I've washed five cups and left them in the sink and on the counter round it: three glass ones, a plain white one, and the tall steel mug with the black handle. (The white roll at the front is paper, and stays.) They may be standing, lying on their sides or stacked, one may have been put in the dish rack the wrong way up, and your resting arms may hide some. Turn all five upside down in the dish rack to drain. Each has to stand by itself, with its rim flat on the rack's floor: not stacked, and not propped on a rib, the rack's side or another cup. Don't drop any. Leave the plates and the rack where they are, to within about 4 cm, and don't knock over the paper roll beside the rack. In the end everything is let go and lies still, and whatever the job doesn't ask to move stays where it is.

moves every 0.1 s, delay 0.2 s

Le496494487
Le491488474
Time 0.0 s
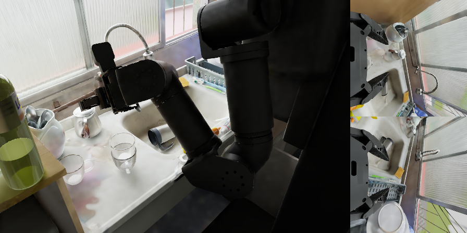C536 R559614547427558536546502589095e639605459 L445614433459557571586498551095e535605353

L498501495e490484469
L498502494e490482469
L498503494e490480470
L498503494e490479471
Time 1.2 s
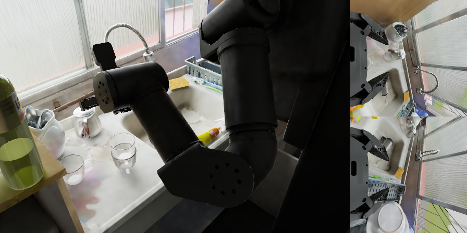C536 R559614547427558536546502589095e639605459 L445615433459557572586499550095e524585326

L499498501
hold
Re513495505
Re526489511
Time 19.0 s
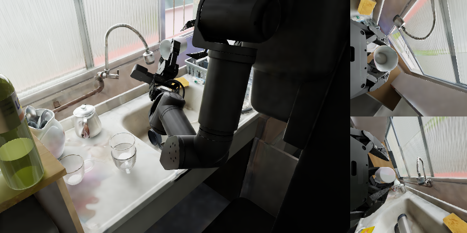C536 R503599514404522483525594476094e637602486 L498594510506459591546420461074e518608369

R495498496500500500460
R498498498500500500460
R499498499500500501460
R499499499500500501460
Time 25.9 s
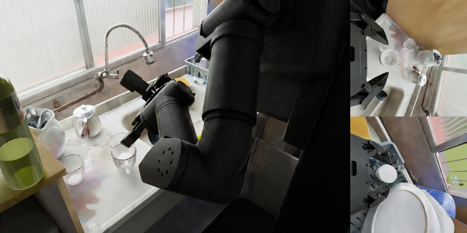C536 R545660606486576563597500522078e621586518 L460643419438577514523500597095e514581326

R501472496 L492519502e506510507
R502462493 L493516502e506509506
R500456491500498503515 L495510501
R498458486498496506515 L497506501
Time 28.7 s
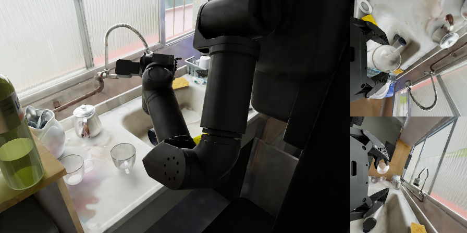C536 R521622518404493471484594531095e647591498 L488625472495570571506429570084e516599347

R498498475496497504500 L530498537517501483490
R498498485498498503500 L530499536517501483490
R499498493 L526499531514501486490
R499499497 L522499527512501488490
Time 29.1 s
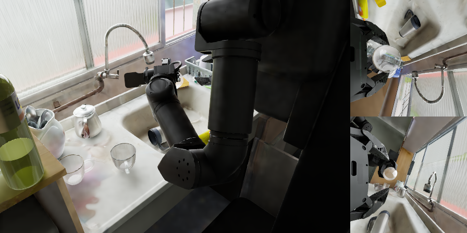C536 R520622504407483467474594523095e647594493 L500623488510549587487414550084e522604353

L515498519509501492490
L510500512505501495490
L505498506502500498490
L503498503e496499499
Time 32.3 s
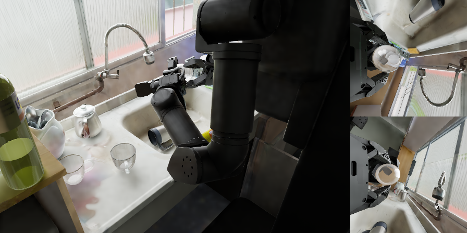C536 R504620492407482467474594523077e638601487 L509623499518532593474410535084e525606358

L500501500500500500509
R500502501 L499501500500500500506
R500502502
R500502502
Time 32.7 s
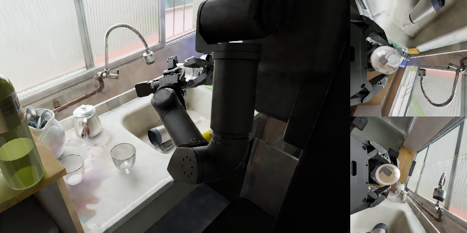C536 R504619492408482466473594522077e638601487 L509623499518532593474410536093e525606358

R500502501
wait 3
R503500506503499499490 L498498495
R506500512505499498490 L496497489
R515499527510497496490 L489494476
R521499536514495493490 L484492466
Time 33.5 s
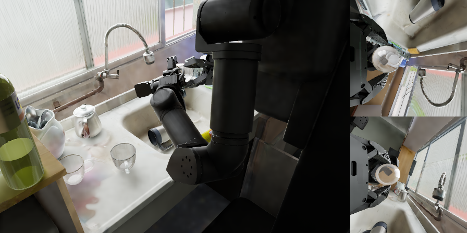C536 R505620493408483466474594524077e639600489 L508622497518531593474410535094e524606356

R526497550519495492490 L478496457496502504500
R529496554521494491490 L476499452493505507500
R531497557521494490490 L472504453490509511500
R531499558522494489490 L472509455487512514500
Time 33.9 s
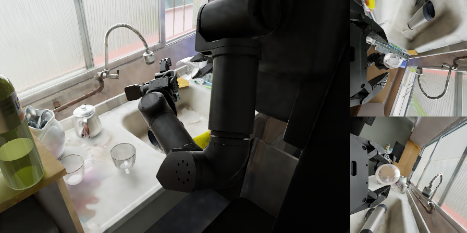C536 R514620508409501458481589542077e643591502 L502620483520534592477411538094e519600346

R530503556522494489490 L470510457486513516500
R529504554521494489490e500471525 L470509458487513516500
R529510550521495488490e498475520 L471510460487512517500
R526512549521495489490 L472512462488511518500
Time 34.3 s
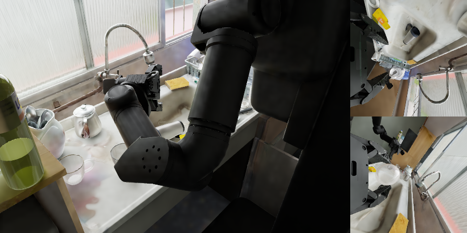C536 R527622530416529454489575566077e645577516 L491623465527554580503417556094e503587337

R526518546521494488490 L475513464489511519500
R525522544521495487490 L476516464489511519500
R524523542521495487490 L479517467491511519500
R525525542521494487490 L480518469492510519500
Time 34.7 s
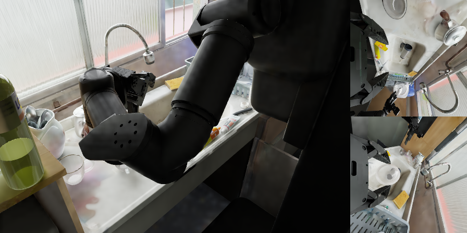C536 R539630549428557460495552585077e644568522 L481628449522573564534432565094e493576333

R525525541520494487490 L483518470493510520500
R525526541520495487490 L485518471494510520500
R524526539520495488490 L486518472494510520500
R523527538519495488490 L485517472493510520500e518503490
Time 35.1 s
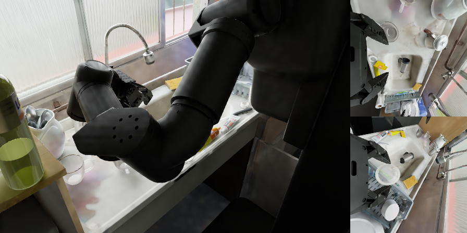C536 R550641567444580476495525597077e642565526 L471636436507585553562455564094e494573331

R518531527514497491490 L486516473494509519500e519500488
R510534517509498494490 L488517473494509518500
R505537507504499496490 L493515477495508515500
R502536501 L496511482496507512500
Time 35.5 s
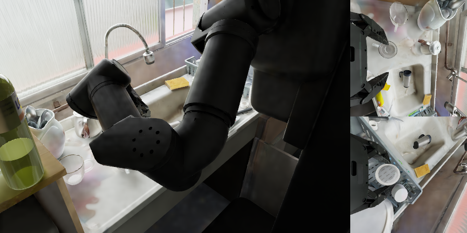C536 R559653581458591494491502600077e640565526 L463643424487588545581483557094e501574327

R500529500 L499508488497504507500
R501524500 L501506492498503504500
R501517499 L500503497
R501510499 L503501499
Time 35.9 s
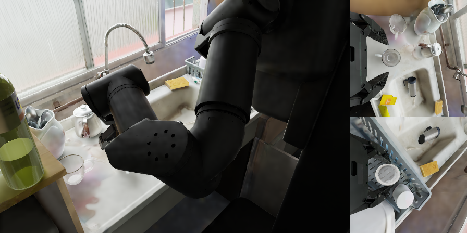C536 R559666582460592496490500600077e636571525 L460648418477588542586499550094e506572323

R501505501
R501503501
hold
hold
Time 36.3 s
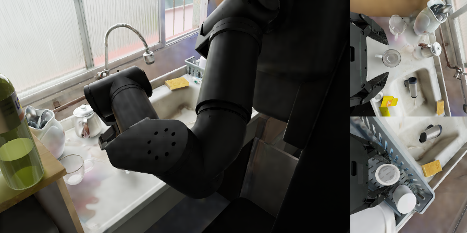C536 R559670582460592496491500600077e634573525 L460648417476588542587500549094e507572322

hold
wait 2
R501501500500500500519 L499505501
R500502500500500500519 L498510503
R500501500500500500516 L498521505
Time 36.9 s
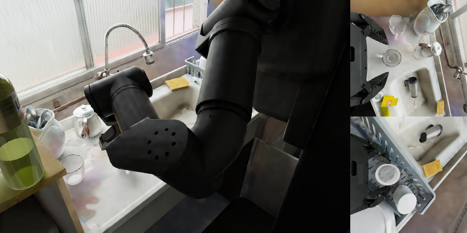C536 R559670582460592496490500600077e634573524 L460648417476588542587500549094e507572322

R500501500500500500509 L496527508
R501494499 L498528508
R502488499 L498526508
R505472501 L497521507
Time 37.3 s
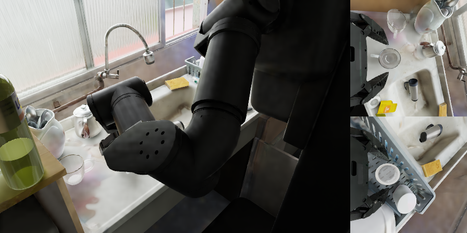C536 R559669582460592496490500600095e634572525 L459657420476588542587501549094e505573324

R507459501 L498518505
R504451497497500501500 L498511504
R501451492494501503500 L499507503
R491462482489503505500 L498503502500500500460
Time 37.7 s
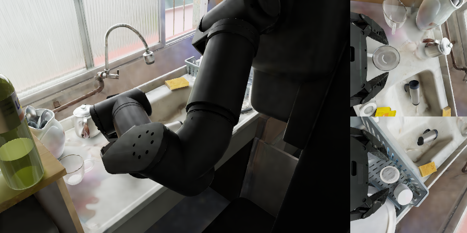C536 R561657581460591495491502600095e639567526 L458665422476588542587500549094e503576327

R484472473484504507500 L499501501500500500460
R478480464480504509500 L499500500500500500460
R475483463478505509500 L500501500500500499460
R476486462477506509500 L500501500500500500460
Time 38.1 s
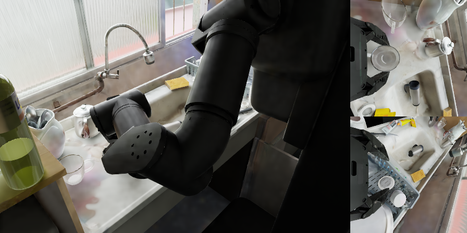C536 R556642571451585479494520598095e642563527 L458666422476588542587500549082e502577328

R474485461477505510500 L500500500500500500460
R476486461477505509500 L500495500
R476487461476506509500e491522491 L500489500
R474487460477506509500e491525489 L502479506502499497490
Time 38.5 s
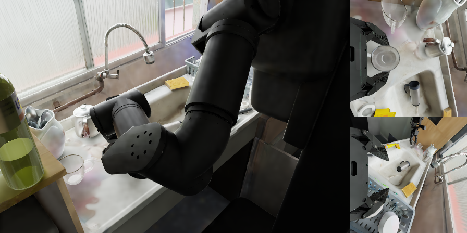C536 R545635555438566458496551586095e639567526 L458666422477588541587500549082e502577328

R472488458477506509500 L505473512504498494490
R470491457477506509500 L508473524508495488490
R468493458478506508500 L512475533511494483490
R465495456478507507500 L512476536511493482490
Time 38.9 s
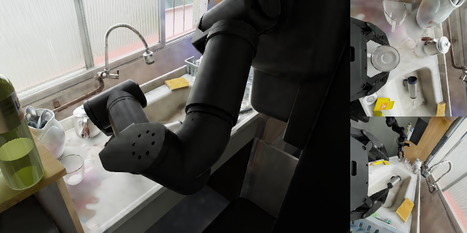C536 R533629539426541446494576565095e635576522 L462658425484588544585490551082e502577329

R461495455479507507500 L512476536511493482490
R460497454479507507500 L514477537512493481490
R459497455479507506500 L515478535511493481490
R466499461483506505500 L516479535511493480490
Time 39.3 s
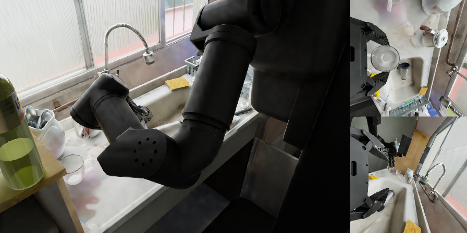C536 R518626522417516446490591541095e629588513 L470649439504582557573458555082e500584335

R472498468486505505500 L516479535511493480490
R481499479490503503500 L515482535510493480490
R488500486494502502500 L515483536509493480490
R495500494497501501500 L514485536507492480490
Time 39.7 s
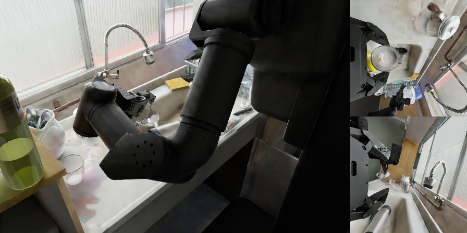C536 R504625508413498451486597521095e623598502 L478640454521568570550431552082e499589342

R499500497 L514486537506492479490
L512488537505492478490
L510489538504491478490
L509491539502491479490
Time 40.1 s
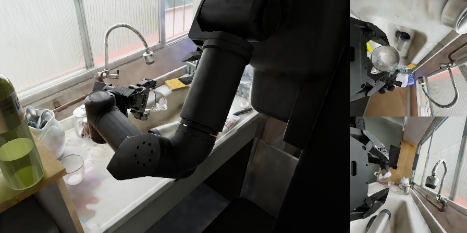C536 R502625506412495452485597518095e621600499 L484634468531553579520415549082e500594349

L510491539502491478490
L509491539502491478490
L509492539502492478490
L508492534502493481490
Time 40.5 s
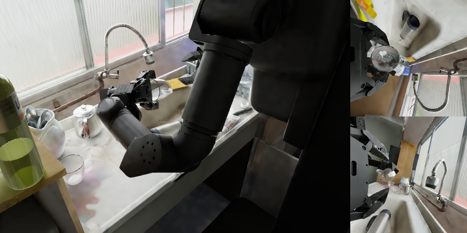C536 R502625506412495452485597517095e621600499 L488631484534540585485413547082e503600358

L507492530502493484490
L505494521501495489490
L504496513501498493490
L500496506501499496490
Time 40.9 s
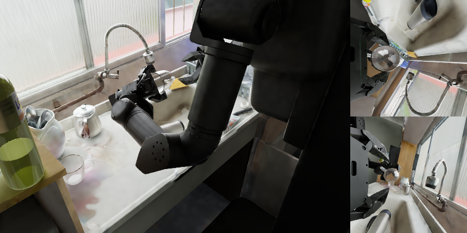C536 R502625506412495452485597517095e621600499 L491628496534530589458420543082e508605367

L499497503
L500498501
L500498501
hold
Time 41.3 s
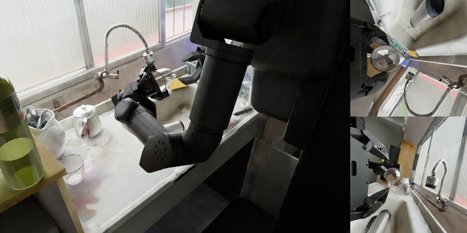C536 R502625506412495452485597517095e621600499 L491628499534528590453422542082e509606369

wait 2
R495500495
R489500490
R479499482
R472498477
R473497476
R476497479
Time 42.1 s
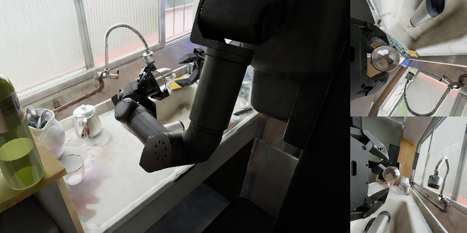C536 R497626501412496453486598517095e618602496 L491627499534528590453422542082e509606369

R484498486
R489498491
R495499497501500500460
R498499498501500500460e502498504
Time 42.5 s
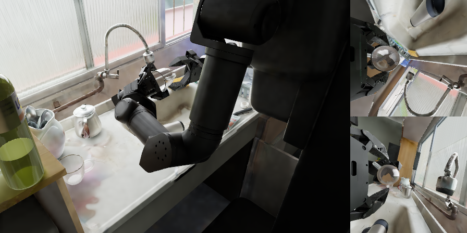C536 R488625494412495452485598516095e613604493 L491627499534527590453422542082e509606369

R499500500501500500460e503498504
R500499499500499500460
R500499499500500500460
R500500499500500500460
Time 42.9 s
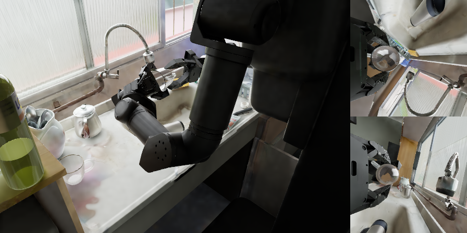C536 R487625494412495453486597517076e613603493 L491627499534527590453422541082e509606369

hold
hold
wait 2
L500501500500500500514
L500501500500500500513
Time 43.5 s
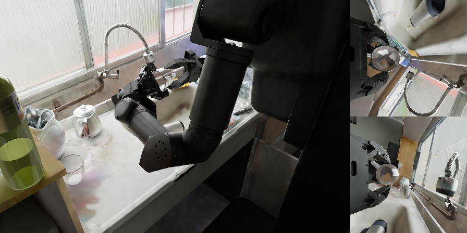C536 R487625494412495453486597517076e613603493 L491627499534527590453422541082e509606369

L500500500500500501511
L500500500500500500507
hold
hold
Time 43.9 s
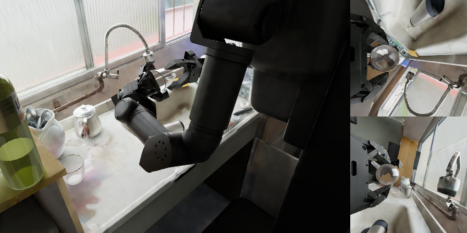C536 R487625493412496452486598517076e613603493 L491627499534527590454422542093e509606369

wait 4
R504499504502501498490 L497499495
R508499508503501496490 L494498490
R518498518506503492490 L486497476
R525498527509505487490 L482495466
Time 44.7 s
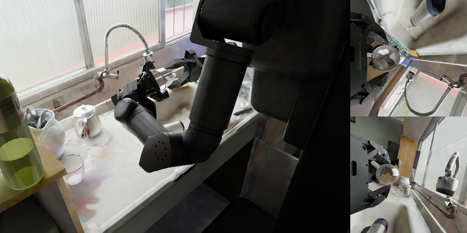C536 R488625495412498453488598518076e614603493 L491627498534527590453422541095e509605368

R534496535512506484490 L475499459495498505500
R538496539514506482490 L473502456491497508500
R540495542514507482490 L472504457487496512500
R539495542514507482490e529483519 L473509460484495515500
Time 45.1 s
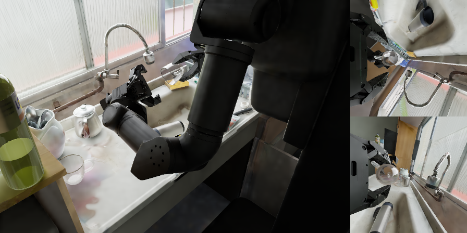C536 R499625506411523460511594531076e623601496 L483625484532532589456422544095e506602359

R540498540514506481490e530479522 L474508462483495516500
R541501540514507481490 L475509462483495516500
R542503540512508482490 L474508462483495516500
R543506538510508482490 L475508462483495516500
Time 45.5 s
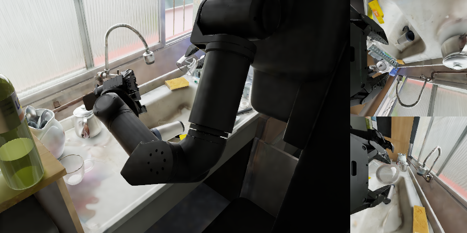C536 R516623522419553476539580546076e633595502 L471629468516557580469426559095e506596346

R545511538509508482490 L475507462483495516500
R546513538509509483490 L475508462483495516500
R547516537508510484490 L475508463483495516500
R547517535506510485490 L476508463483495516500
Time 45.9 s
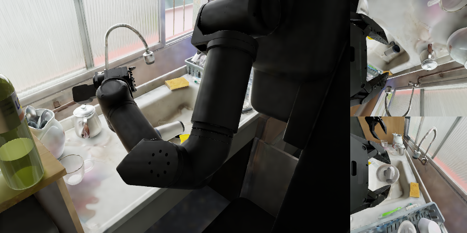C536 R534626538434575494563560549076e643587508 L459633452494577564480437575095e506591339

R548519535506510485490 L476508463483496516500
R549520536506510485490 L477510463483496515500
R550520536506511484490e514484504 L477512463483497516500
R549520536505511484490e512485504 L479515464483498516500
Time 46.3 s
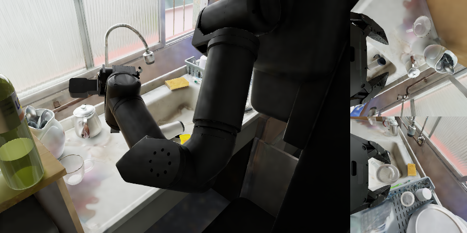C536 R553633553452587510581539543076e650581509 L447637437470586541488454588095e507587335

R550520535505510484490 L481518463483499515500
R549520535506511485490 L482519464483499515500
R543523531505510486490 L482521464483499515500
R538526527504508488490 L484522465484500514500
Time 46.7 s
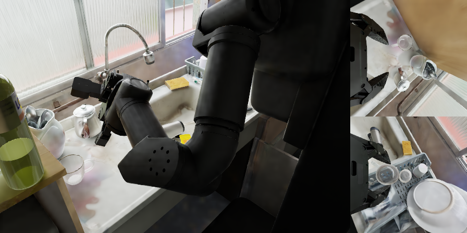C536 R573641568475594523593517532076e654576510 L436642421446582518494475597095e508585332

R525531519503505492490 L487520471487500511500
R514534511502504496490 L490517476489500509500
R505535502 L494511485493500506500
R502534499 L498508491496500503500
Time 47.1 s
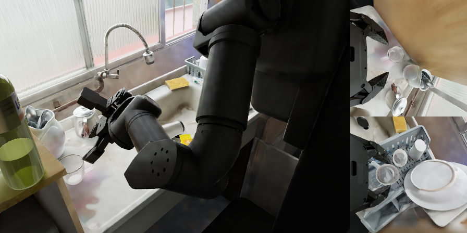C536 R586653578492595531597501523076e653577510 L428649408430572501497495600095e510585331

R500528500 L499503496
R500522500 L501502498
R500513501
R500508501
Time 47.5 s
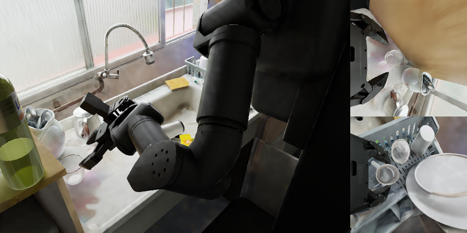C536 R587666578493595531598501522076e651580509 L427651405427568498497500600095e511585331

R500504502
hold
hold
hold
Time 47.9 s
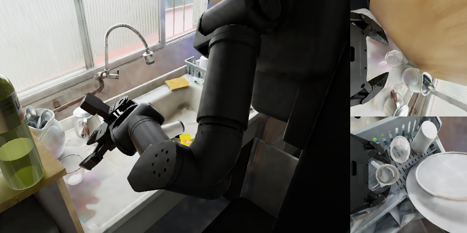C536 R587668578493595531598501522076e650581509 L427651405427568498497500600095e511585331

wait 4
R501501499500500499519 L496504500
R501501499500500499519 L492507500
R501500499500500500517 L485514500
R501499501500500500509 L479518501
